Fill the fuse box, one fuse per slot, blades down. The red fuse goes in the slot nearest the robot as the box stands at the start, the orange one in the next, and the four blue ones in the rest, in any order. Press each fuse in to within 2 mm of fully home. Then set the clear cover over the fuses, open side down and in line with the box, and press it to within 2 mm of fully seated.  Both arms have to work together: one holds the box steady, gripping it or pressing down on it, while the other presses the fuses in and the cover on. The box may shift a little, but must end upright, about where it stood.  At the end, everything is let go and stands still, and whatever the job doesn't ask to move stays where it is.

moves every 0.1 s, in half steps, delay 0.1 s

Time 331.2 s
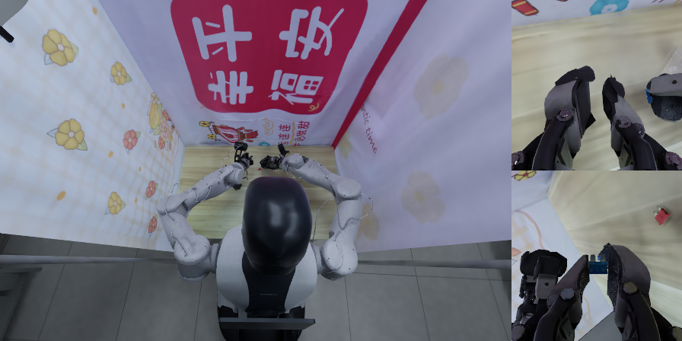C568 R502801387428557540535579450017e593727310 L488794389533562571594479474008e406739296

R451494539480546532500 L501502504
R454494536483540527500 L503502503
R461494523489528520500
R470496513493518513500 L502502500
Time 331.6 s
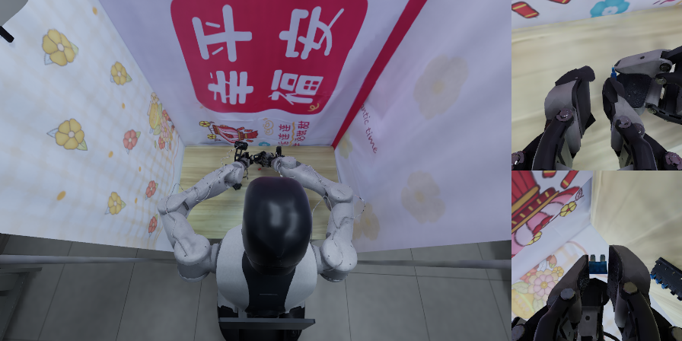C568 R493800394431549554503576435017e588736309 L488795390533562571594479474008e406739296

R486498505497510505500
R493498502
hold
hold
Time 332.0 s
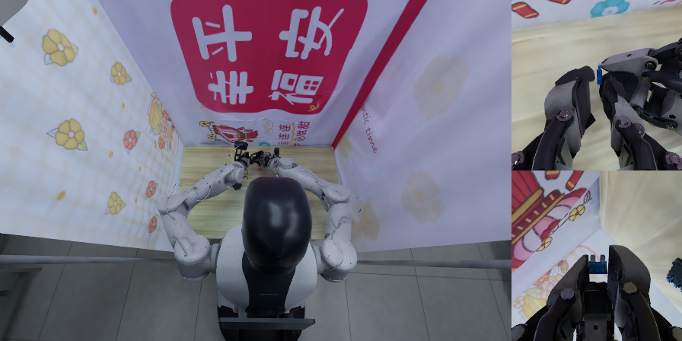C568 R491800395433548556499575434017e586737309 L488795390533562571594479474008e407739297

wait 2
L503504503499500498500
L506508508
L504508507
L502508507498500500500
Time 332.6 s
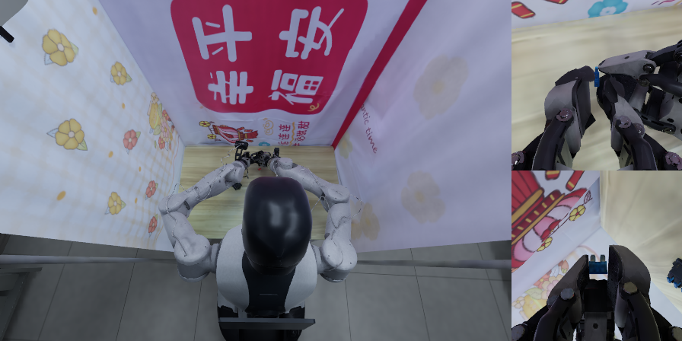C568 R491800395433548556499575434017e586738309 L489796391534562570594478474008e408739297

L504508509
L503508511
L502506507
L501506504
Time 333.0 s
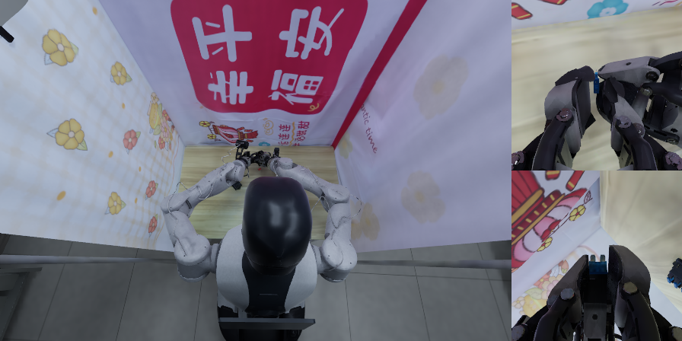C568 R491800395433548556499575434017e586738309 L490797393535563569594477474008e409740298

L503506505
L503504505
hold
hold
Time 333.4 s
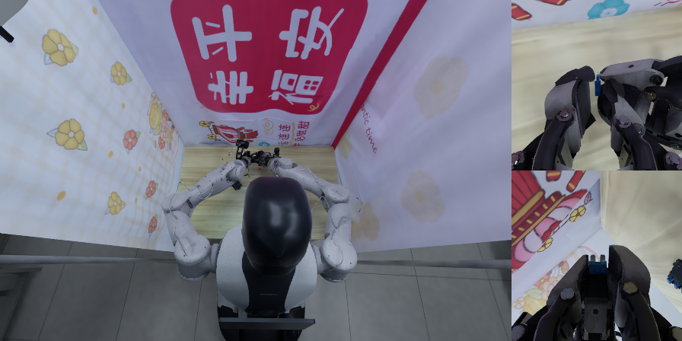C568 R492800396433548556498575434017e586738309 L490798394534563570594477474007e410740298

hold
hold
L500500498500500498495
L500500498500500498495
hold
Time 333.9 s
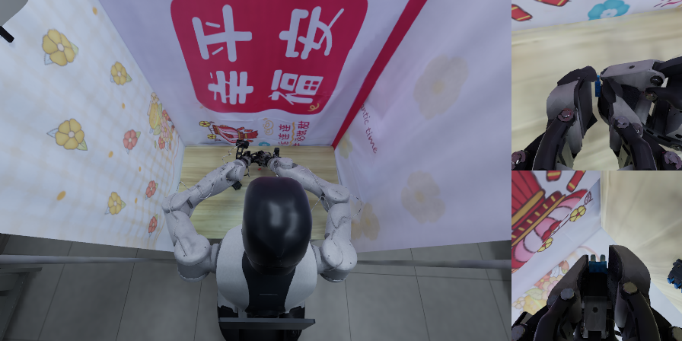C568 R491800396433548556498575434017e586738309 L490798394534563570594477474004e410740298

hold
hold
L502500499500502500504
hold
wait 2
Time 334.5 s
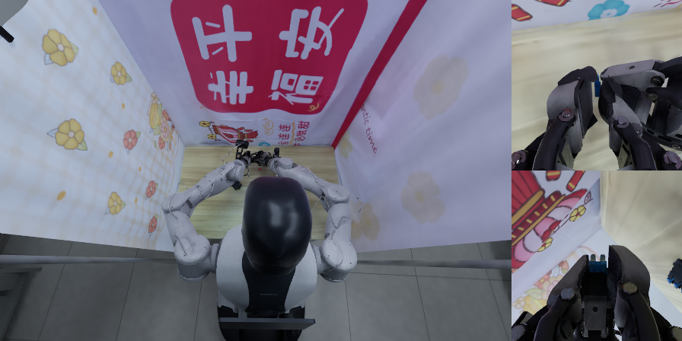C568 R491800395433548556498575434016e586737309 L490798394535563570594477474004e410740298

R503498497500498500514
R505496495500498500507 L500500498
R516490471501502496500 L484498475492508508500
R528484447501506494500 L466496454485516519500
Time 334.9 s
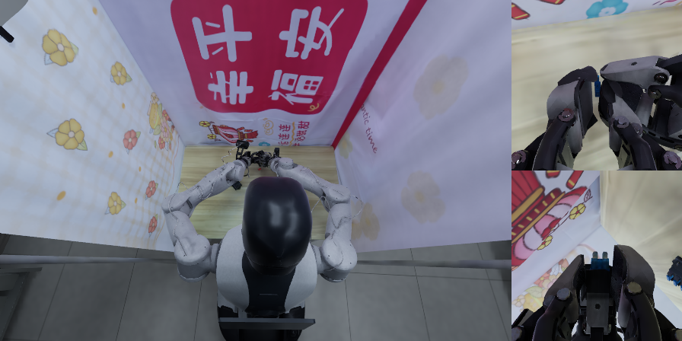C568 R492799393433549556499575434024e589737308 L490798391536565567593477472004e408738298

R516498411504508483500 L443504440476528531500
R500518385507510473500 L435512430469538540500
R464536365506500468500e504530483 L430516435468538544500
R454550371505494464500e476540490 L435520438466538543500
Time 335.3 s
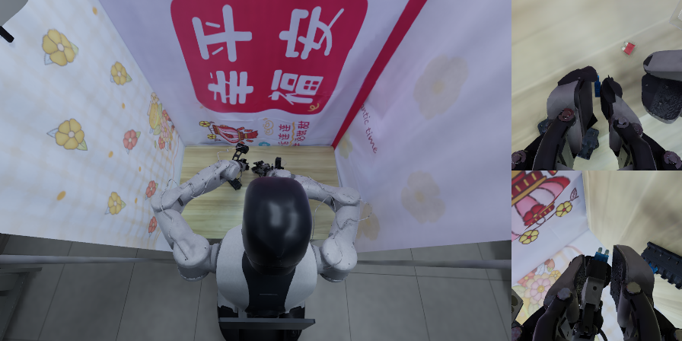C568 R491802369447558561512577437023e593739305 L478802374529588537586493449004e403728301

R443562382504484462500 L438526443464536543500
R435568389504476462500 L439530447464536543500e527484525
R443574417505474464500 L450534454468532537500e535496525
R447576439504474468500 L456540460471526532500
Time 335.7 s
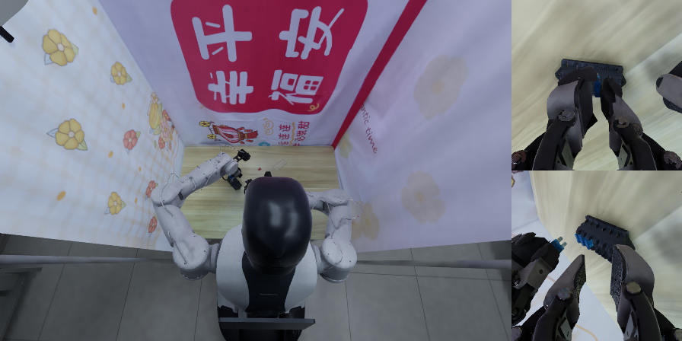C568 R478815349453569555541572444023e584744306 L468808362509599508570499429004e407723305

R469562476503486480500e448528495 L469540476480516522500
R482548498501494490500e466528489 L480538489488508514500
R498528508 L488522497496502507500
R502510507 L492510498
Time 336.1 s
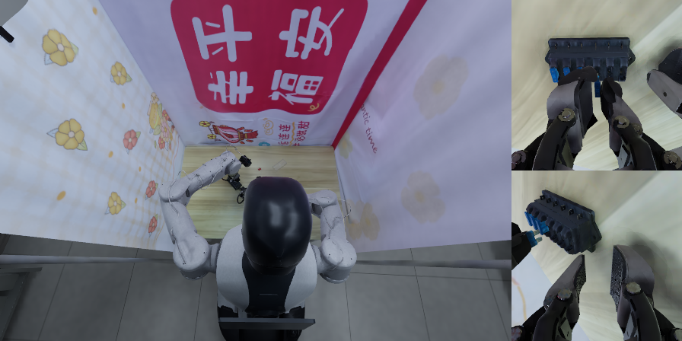C568 R474823346454572552548569446023e577747306 L465814359501600500565499424004e411724308

R504502507 L493502502
R504502507 L495502503
R504502507 L493502502
R505502505 L493502502
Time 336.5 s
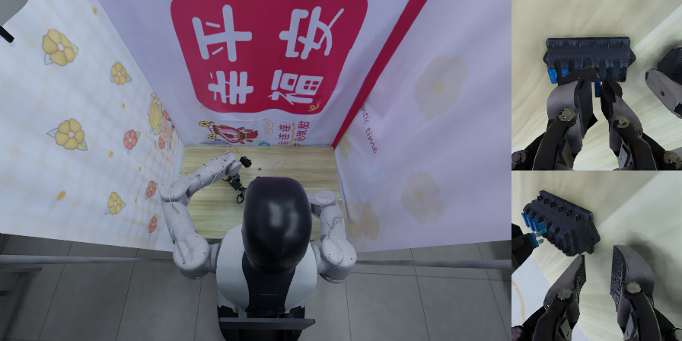C568 R474823347455572552548569446023e576747305 L465814359501600500565500424004e411724308

R503502505 L496500501
R503502503
hold
hold
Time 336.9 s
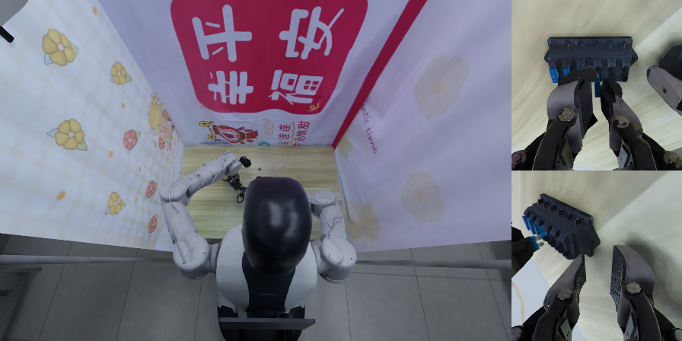C568 R474823347455572553548569446023e576747306 L464814359500600500566500425004e411724307

hold
R494502507500500500477 L498502500500498500490
R489504512500500500477 L498502500500496498497
R484508515500500500488 L500506500
R484510513 L502506499
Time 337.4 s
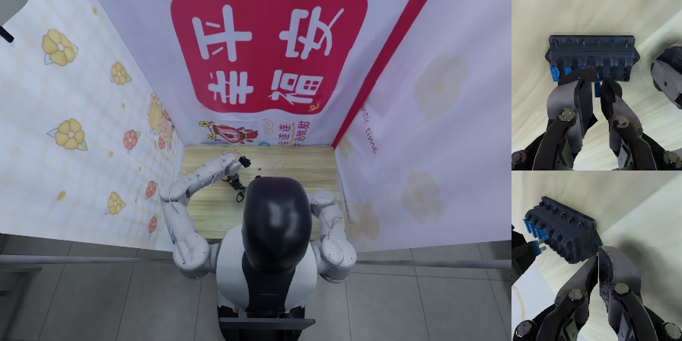C568 R473824349455572553548569446000e574748306 L464815359501600501567500426004e411724307

R490508508 L502504499
R495508505 L504504501e504486507
R495510503 L504506501e504486507
R495510503
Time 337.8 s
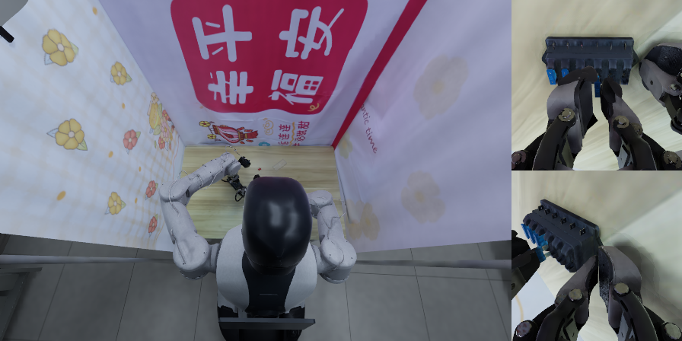C568 R471826351455572553548569446000e572748306 L464816359501600500567500426004e411724308

R499510498 L502502500
R505512495 L504502501
R508514492 L504504501
R508514492 L504502499
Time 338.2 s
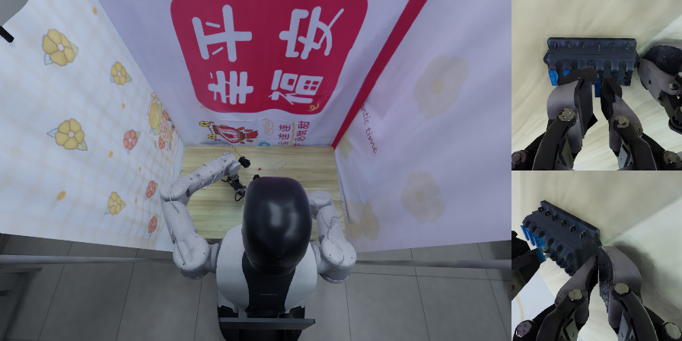C568 R471826351455571554548570447000e572749305 L464816359501600501567500426004e411723308

R508514492
R508514492
R508514492
R508512492
R508512492
R508514492
R508514494
R508514494
R508512494
R508512494 L500502500
R508514494 L500504500
R508514494 L500506500
R508512494 L500506500
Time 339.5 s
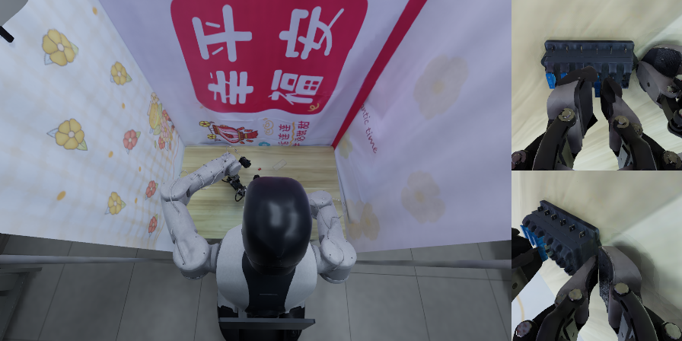C568 R471826351454571554547570447000e572749305 L465817359501600500567500426003e412723308

R508512494 L500506502
R508512494 L500506502
R508512494 L498504500
R508512494 Le505492505
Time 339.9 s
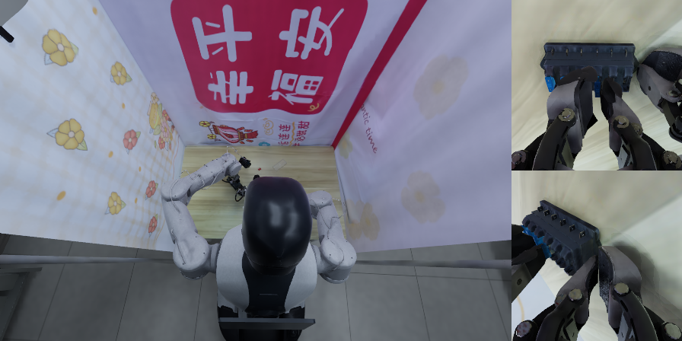C568 R471826351454571554547570447000e572749305 L465818359501600501568500426003e412724308

R508514494 Le505492505
R508514494
R508512494
R508512494
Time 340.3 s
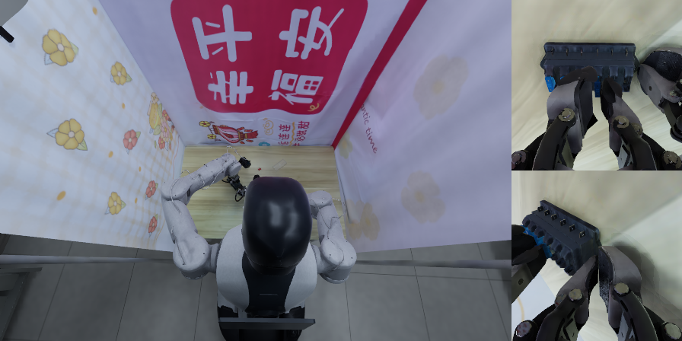C568 R471826351454571554547570447000e572749305 L464818359501600501567500426003e412723309

R508512494
R508512494
R508512494 L500504498
R508514494 L500508498
R508514494 L500512498
R508512494 L501514496
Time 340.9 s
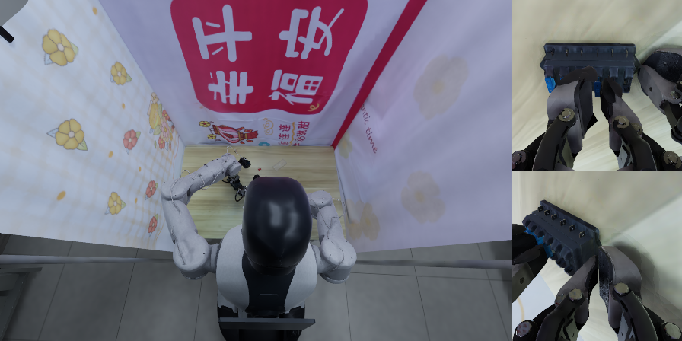C568 R471826351454571554547570447000e572749305 L464819359501600501567500426004e412723309

R508512494 L500514494
R508514494 L500512494
R508514494 L500512492
R508512494 L499514489
R508512494 L499514489
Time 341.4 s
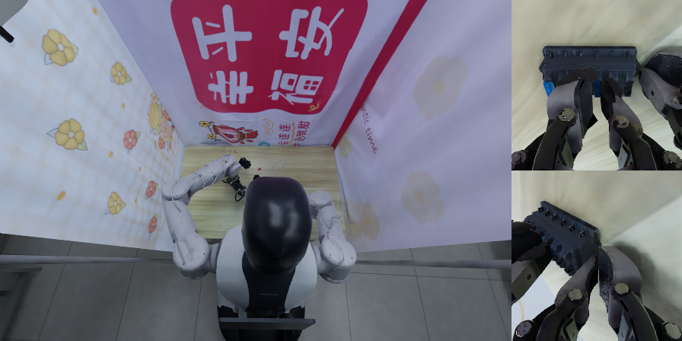C568 R471826351454571554547570447000e572749305 L464820359501600501567500426003e412723309

R508512494 L498514491
R508514494 L499506496
R508514494 L502500500
R508512494 L500502498
R508512494
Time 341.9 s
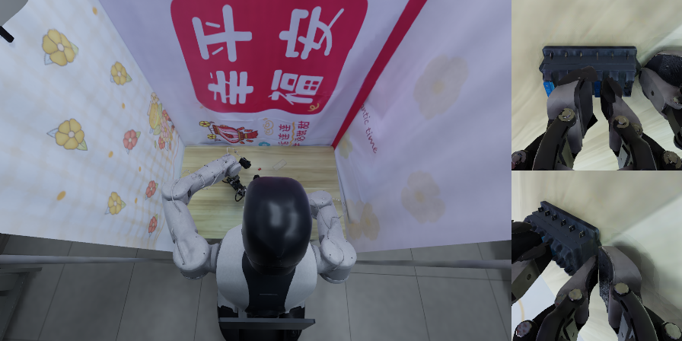C568 R471826351454571554547570447000e572749305 L464820359501600501567500426003e412723309

R508512494
R508512494
R508512494
R508512494
R508512494
R508512494
R506498493500500498500 L500492500500500500514
R505484495500500500500 L500482500500500500506
R521468499500496498500 L508464510504492491500
R539456510502494492500 L514448524511482482500
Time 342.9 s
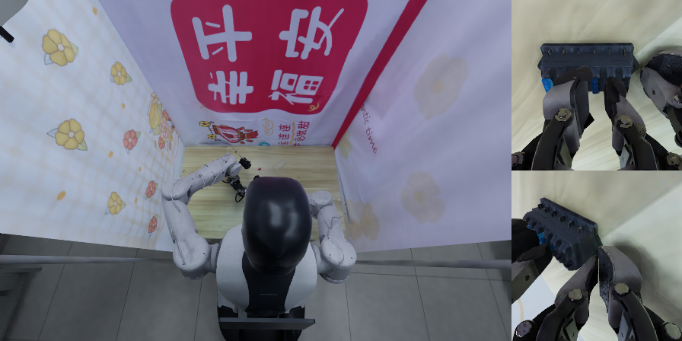C568 R474822350455572553550569448000e577745307 L466815359505600502570498428008e409722307

R576454509503486478500 L527444540520470468500
R599452500504474468500 L539448549525462457500
R613462494506468460500e580442508 L541456552524460453500
R615472488505466456500e570446501 L543460552524462454500
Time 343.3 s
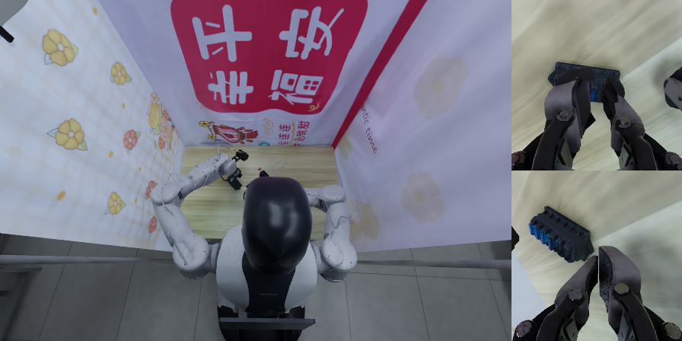C568 R493815348464581547575555462000e588735309 L474805370531592524584486447008e403724302

R612484481501468455500 L545464557524462454500
R612488481501468455500 L551466558524462453500
R613496477499468454500 L547470557523466456500e503554472
R616500476496470451500 L544474553520472462500e514556479
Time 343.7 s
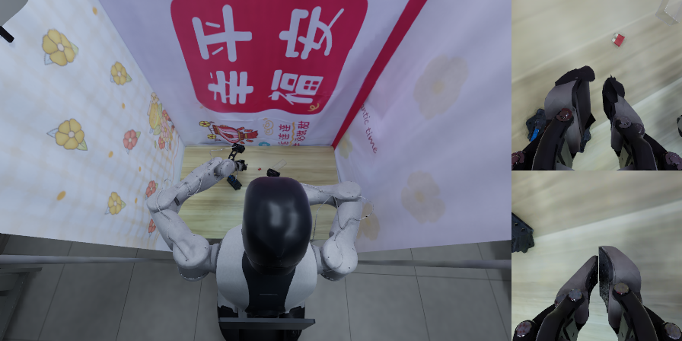C568 R513814344480589541593530479000e596724310 L483799380547575546587468463008e400730297

R605506477495474455500e507424514 L535482540513480472500
R592510480495478462500e494428515 L523488531509486482500
R565514488499484473500 L510494519504492491500
R539516491498490485500 L502498507
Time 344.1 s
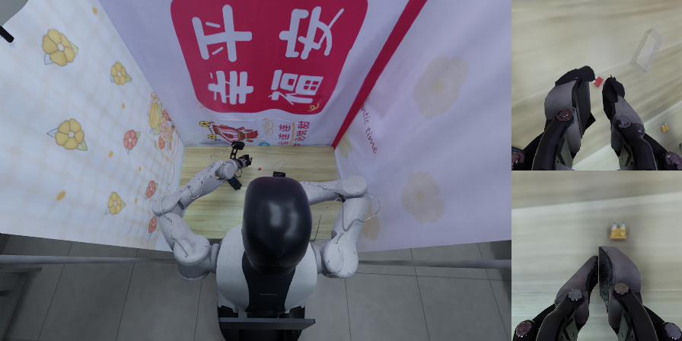C568 R531816340498593536600504494000e598713312 L489796386552564556585458469008e402736295

R518510494498496493500e485480509
R508504500e488482507 L497498503
R501498502 L497498503
L497498503
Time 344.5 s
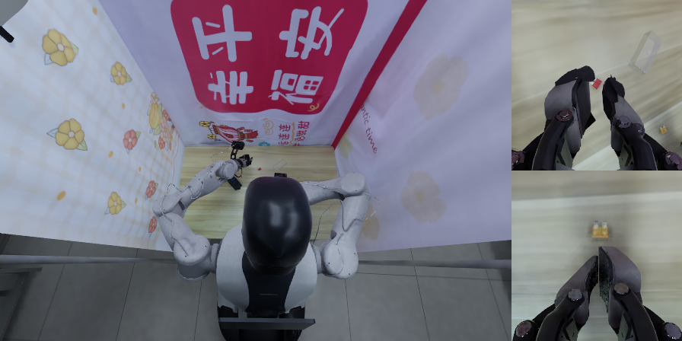C568 R533817339500594535600501496000e596710313 L489796386552564556585458469008e403737295

hold
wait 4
R500508508500500500528
R502516517500502500528
R503524521500504500522
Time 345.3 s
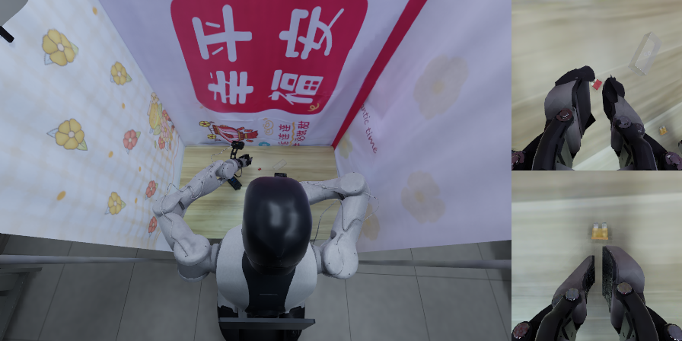C568 R533819341501594535600501495023e594710313 L489796387552564556585458469008e403737295

R503526519500504500505e465486516
R502524515500504500500e459478516
R507510514
R506508510
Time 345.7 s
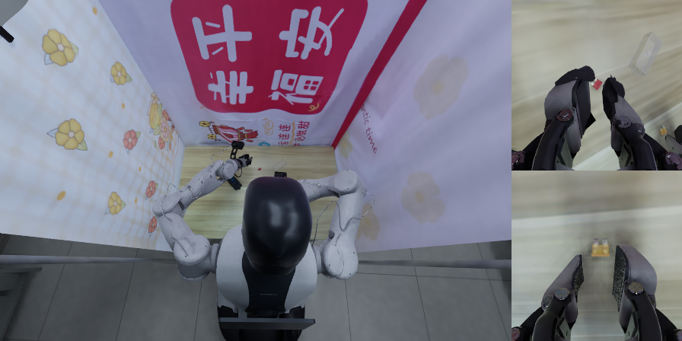C568 R534823343501594535600502493028e589708315 L489796387552564556585458469008e403737295

R502512507e475488508
R500514506e468486511
R504512509500502498500
R504510507
